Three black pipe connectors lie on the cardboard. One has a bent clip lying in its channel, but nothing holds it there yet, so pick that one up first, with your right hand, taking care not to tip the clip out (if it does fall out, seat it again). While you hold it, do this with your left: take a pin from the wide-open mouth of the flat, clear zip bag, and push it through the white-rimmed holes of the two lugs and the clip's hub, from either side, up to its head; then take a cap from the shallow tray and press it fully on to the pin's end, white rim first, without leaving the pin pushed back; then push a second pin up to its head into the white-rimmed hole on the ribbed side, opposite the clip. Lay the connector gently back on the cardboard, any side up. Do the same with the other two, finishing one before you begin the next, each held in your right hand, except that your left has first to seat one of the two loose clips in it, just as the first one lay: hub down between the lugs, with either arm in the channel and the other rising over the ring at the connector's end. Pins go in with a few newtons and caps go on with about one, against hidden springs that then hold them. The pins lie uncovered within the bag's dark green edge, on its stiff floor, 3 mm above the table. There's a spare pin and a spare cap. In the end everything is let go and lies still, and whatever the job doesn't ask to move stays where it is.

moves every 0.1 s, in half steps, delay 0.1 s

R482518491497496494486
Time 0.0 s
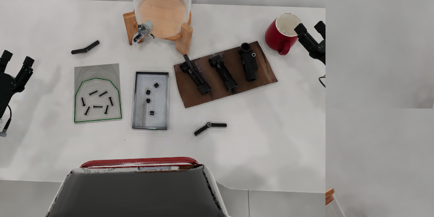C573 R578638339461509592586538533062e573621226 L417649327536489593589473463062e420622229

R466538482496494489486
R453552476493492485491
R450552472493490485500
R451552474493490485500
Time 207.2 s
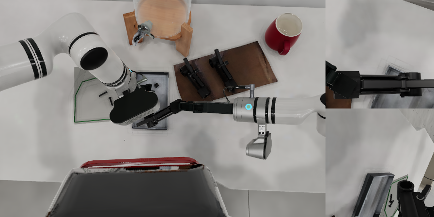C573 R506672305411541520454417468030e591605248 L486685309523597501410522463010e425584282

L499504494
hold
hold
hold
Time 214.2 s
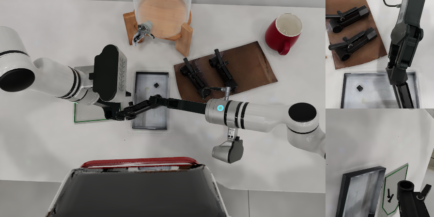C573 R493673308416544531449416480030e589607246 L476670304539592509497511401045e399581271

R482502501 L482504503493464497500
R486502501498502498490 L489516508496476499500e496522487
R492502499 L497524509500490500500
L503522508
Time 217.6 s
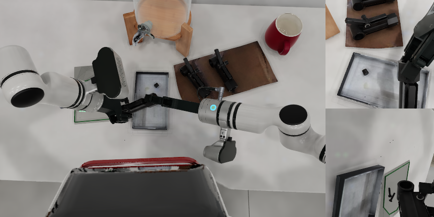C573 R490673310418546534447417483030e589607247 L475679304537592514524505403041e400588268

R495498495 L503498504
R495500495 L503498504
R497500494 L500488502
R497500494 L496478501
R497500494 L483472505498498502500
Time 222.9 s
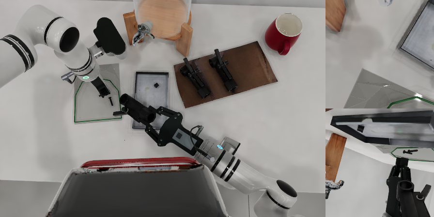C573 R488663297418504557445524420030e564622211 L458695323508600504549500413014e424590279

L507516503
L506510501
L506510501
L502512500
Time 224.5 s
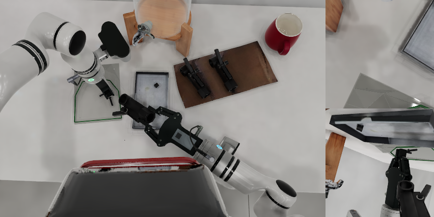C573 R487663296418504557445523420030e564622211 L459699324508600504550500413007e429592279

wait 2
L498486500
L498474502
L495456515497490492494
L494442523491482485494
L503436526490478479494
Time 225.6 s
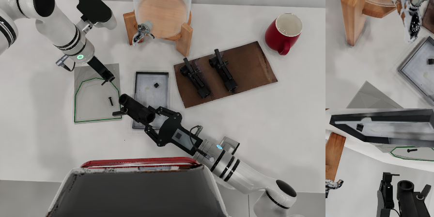C573 R487663296418504557445523420030e564622211 L463683327525597499564483425007e424585281

L552468472494488489494
L552472470494490489494
L552474470496492491494
L544478474497492492494
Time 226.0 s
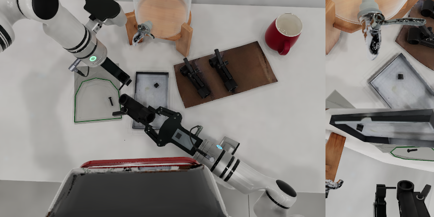C573 R487663296418504557445523420030e564622211 L477674320535593497569472434007e419585280

L537482479499494492494
L526486485499494494494
L520488488499494496494
L511492494
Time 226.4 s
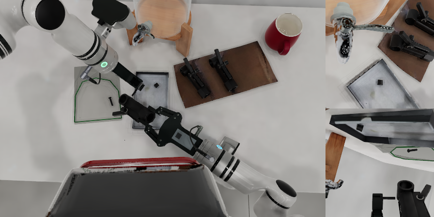C573 R487663296418504557445523420030e564622211 L485671316540592497571467438007e417585279

L507494495500498498494
L507496495
L511494496498498498494
L511494496
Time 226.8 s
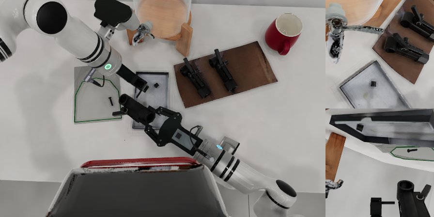C573 R487663296418504557445523420030e564622211 L487669314541591497571466439007e416585279

L513494494499498496494
L515494491
L509496494500498498494
L504496499
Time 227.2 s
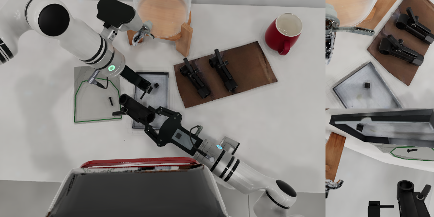C573 R487663296418504557445523420030e564622211 L490668313543590497571464440007e416585279

hold
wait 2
L493502497
L489504494
L489504496
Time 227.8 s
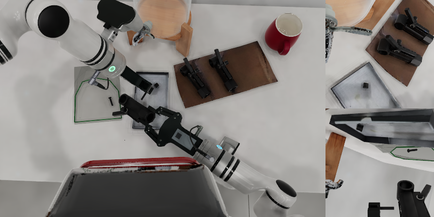C573 R487663296418504557445523420030e564622211 L490668312543590497571464440007e416585279

L491502497
L495502495
L495502495
L495502495
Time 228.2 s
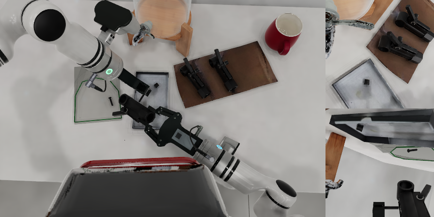C573 R487663296418504557445523420030e564622211 L489669311543590497571464440007e414586278

L493502495
L493502495
L493502497
L495504495
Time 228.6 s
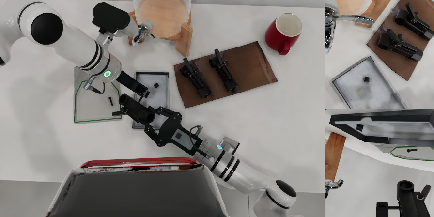C573 R487663296418504557445523420030e564622211 L488669310543590497571464440007e413586277

L495504495
L495502497
hold
hold
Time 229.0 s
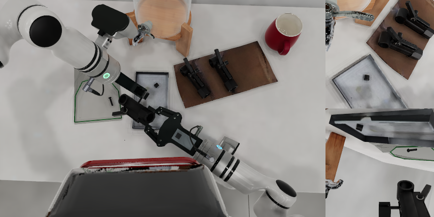C573 R487663296418504557445523420030e564622211 L487669310543590497571464440007e412586277

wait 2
L498502498
L497502496
L495502495
L495504493
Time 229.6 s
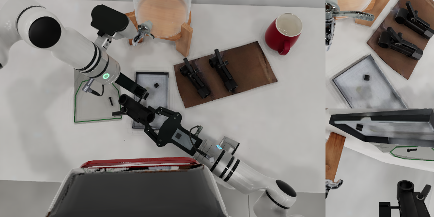C573 R487663296418504557445523420030e564622211 L487669309544590498572464440007e412586277

L492504491
L492504489
L492504491
L494504491
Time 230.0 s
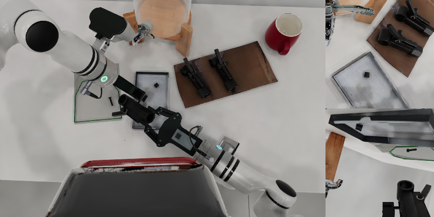C573 R487663296418504557445523420030e564622211 L486669308544590498571464440007e411587276

L495504493
L495502495
L497502496
hold
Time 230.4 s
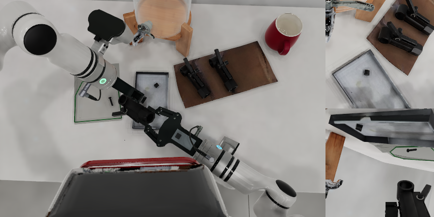C573 R487663296418504557445523420030e564622211 L486670307544590498571464440007e410587275

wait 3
L498502498500500500514
L498500498500500500506
hold
hold
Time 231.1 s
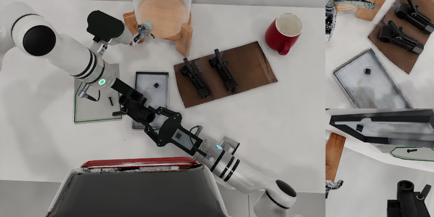C573 R487663296418504557445523420030e564622211 L485670307543590498572464440014e409587275

hold
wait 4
L505498505
L508496511
L513494514
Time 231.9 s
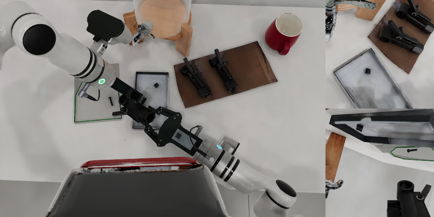C573 R487663297418504557445523420030e564622211 L485670307543590497572464441013e410587275

L513492514
L510496508500500500493
L507498503500500500493
L506500501
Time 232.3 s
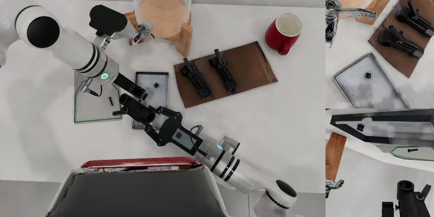C573 R488663297418504557445523420030e564622211 L486669309543590497572464441006e412586277

L504500501
L504500501
L504500501
L504500501
L499500496
L497502492
L490504490
